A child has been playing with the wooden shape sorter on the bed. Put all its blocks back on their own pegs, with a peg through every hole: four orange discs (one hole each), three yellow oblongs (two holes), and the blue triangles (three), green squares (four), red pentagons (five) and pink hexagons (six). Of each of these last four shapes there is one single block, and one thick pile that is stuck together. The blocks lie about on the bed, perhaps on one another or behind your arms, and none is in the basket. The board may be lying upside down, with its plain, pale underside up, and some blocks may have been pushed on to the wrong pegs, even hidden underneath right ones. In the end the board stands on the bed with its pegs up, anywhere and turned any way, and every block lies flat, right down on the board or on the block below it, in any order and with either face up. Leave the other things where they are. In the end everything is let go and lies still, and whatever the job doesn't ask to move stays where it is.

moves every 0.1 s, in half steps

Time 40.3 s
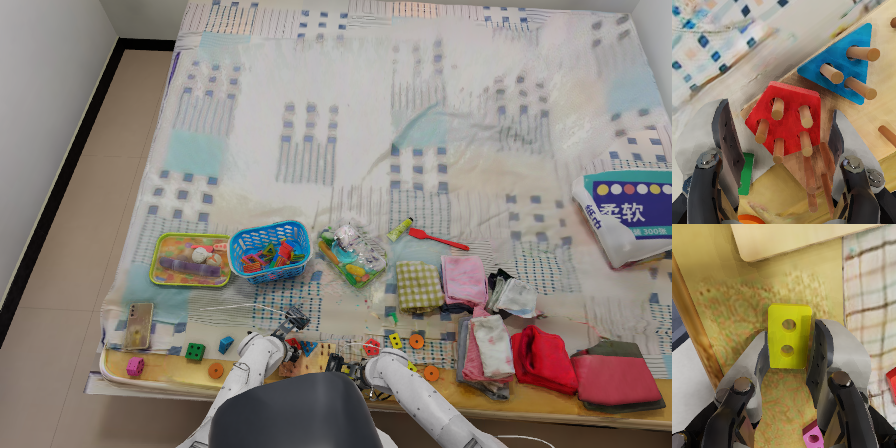C562 R510857310463592512531500595026e577765247 L464851331524592530578501437063e425761244

L500444497
L498436501502500499494
L496444498502500499494
R496474501 L470472483498498501495
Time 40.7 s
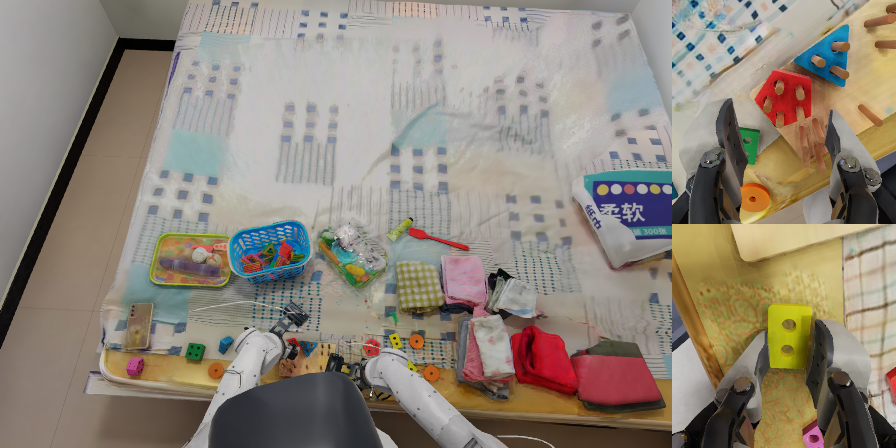C562 R510857310463592512531500595026e577765247 L463840331524592530578501437057e423761239

R493450501 L453494472497498503500
R471430509501492502500 L423508452494498505500
R452424514501484502500 L411506444491498505500
R431428524504480502500 L400522440492496506500
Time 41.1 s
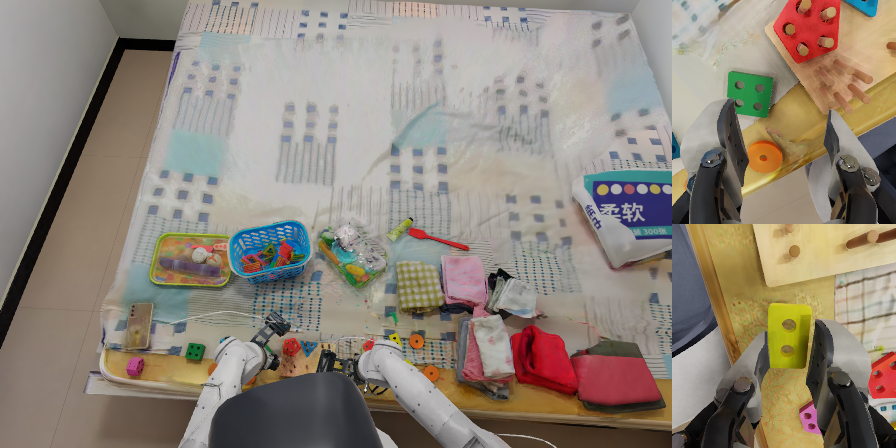C562 R503844311462592508524501597026e576765249 L449840322521594527578500438056e416761232

R424442525503478500500 L401536442492496506500
R432470518501478502500 L413542443491498505500
R446494519501482502500 L424536454494498505500
R472516510502490499500 L453534469
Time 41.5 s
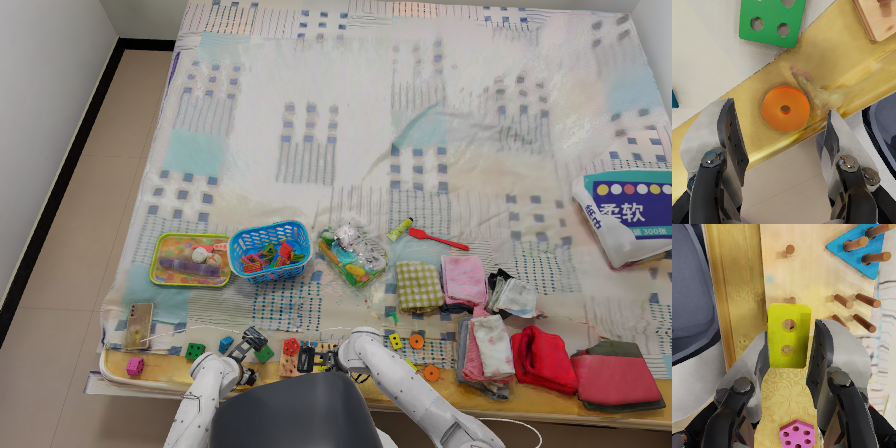C562 R490839314460592504510500600026e569766256 L433847312517596523579501439056e409759225

R488522507 L476534481
R500516500 L492520491
R501506502 L496506495
R501500502 L498500501
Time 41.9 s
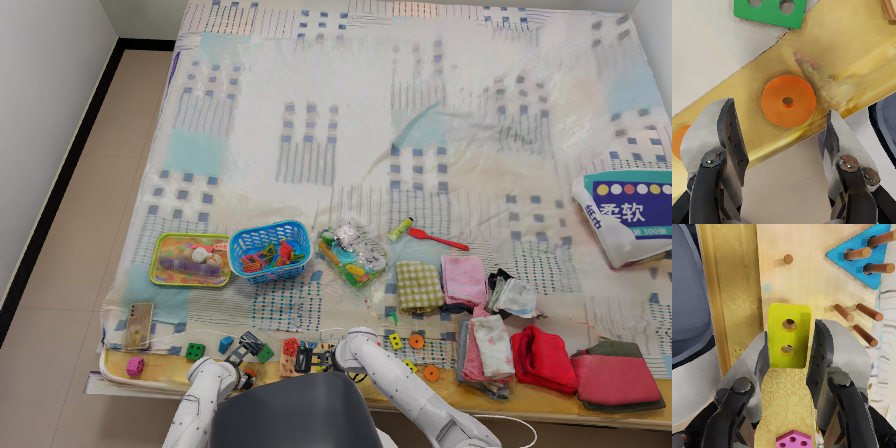C562 R489842315461592503509500600026e567766257 L431851310517596522580500439056e408759225

hold
hold
R501504502500492500500 L502516499
R501508504500482500500 L505534496497500500500
R505508506502488499500 L503538495
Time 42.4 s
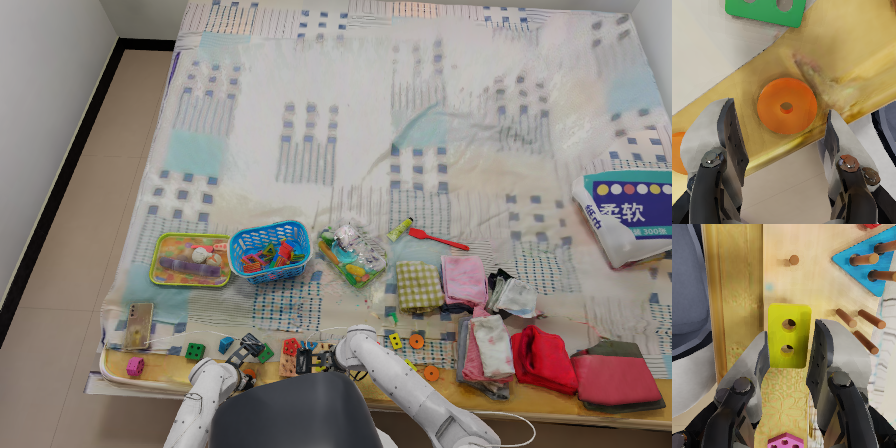C562 R489842315460592501503501600026e567766259 L431854310517596522580500439056e409759226

R504504505 L503532500
R502506499e513490515 L500516500500500500494
R503508500e514488520 L503504500500500500494
R507510502 L501500502500500500488
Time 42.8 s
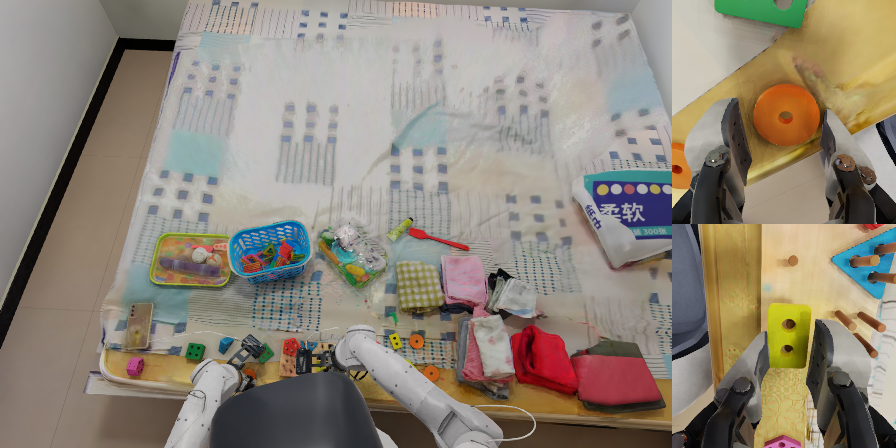C562 R489844315460592501501500600026e568764261 L431858310517596521580500439049e409760228

R504510502 L503500500500500500488
R504510502 L503500500500500500488
R501508502 L503500500500500500488
R500504503 L503500500500500500494
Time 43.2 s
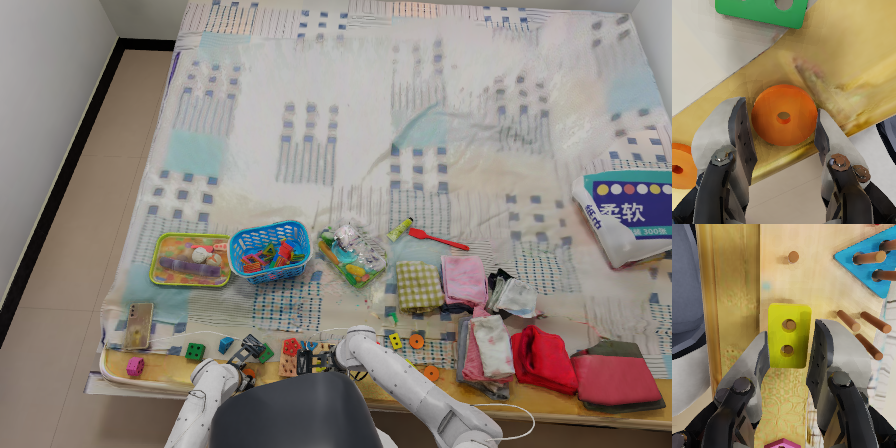C562 R490845315461592501501500600026e568764262 L431858310516596521579500439043e409760228

Re505494512 L503500500500500500494
Re506494510 L503500500502500499494
R504500502 L503500500502500499504
hold
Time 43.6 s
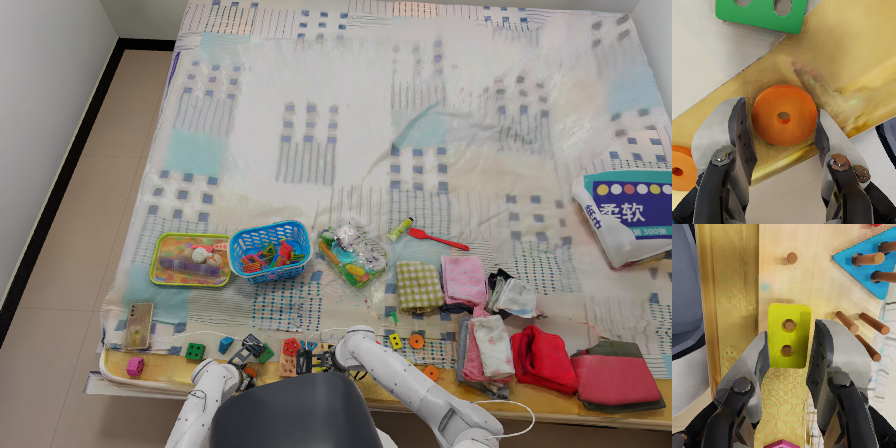C562 R489845315461592501501500600026e569764263 L432858310517596522579500439043e409760228

hold
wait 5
R500516500
R499532498
R499534498500502500500
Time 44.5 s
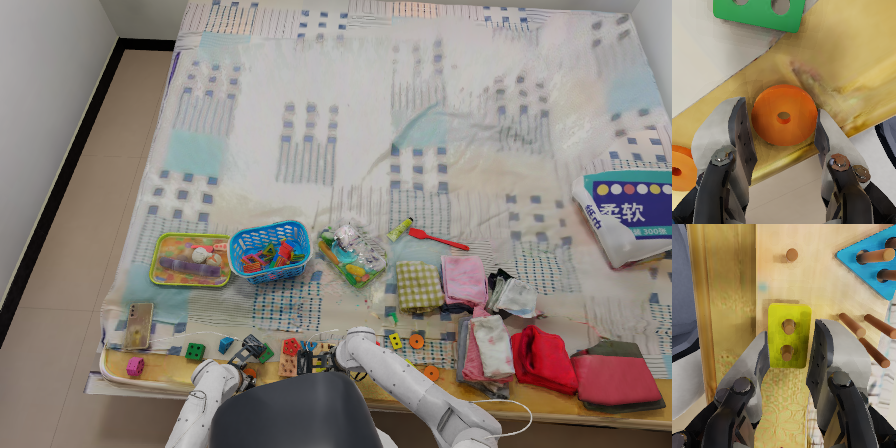C562 R490849315460592501502499600026e568764263 L432858310517596522579500439043e409760228

R499526498
R499514498500502500514
R499506498499500498507
hold
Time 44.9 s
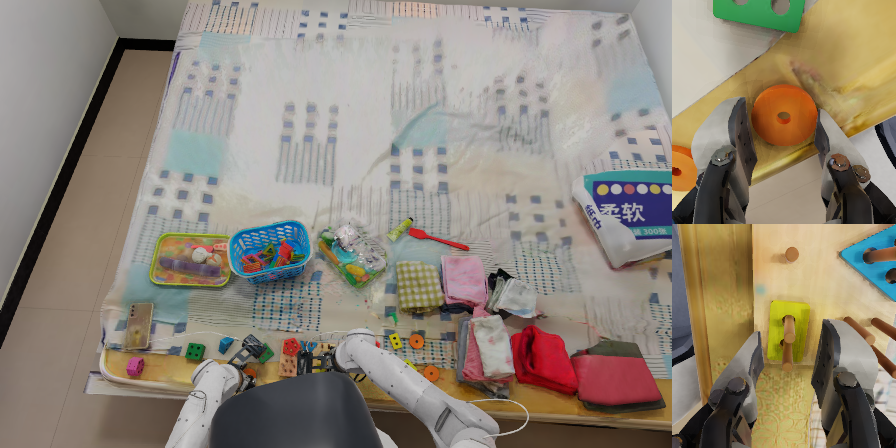C562 R489851315461592501502500600035e567764263 L432858310517596522579500439043e409760228

hold
hold
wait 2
R500474500
R500446500
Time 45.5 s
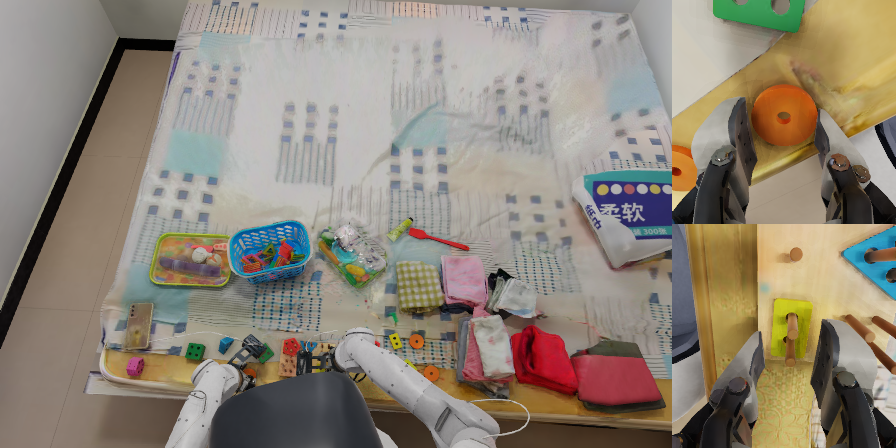C562 R490850315461592500502501600034e567764263 L432858310517596522579500439043e409760228

R498432504
R501434502
R514462507501512502529e526492497
R524490513502522499529e521496490
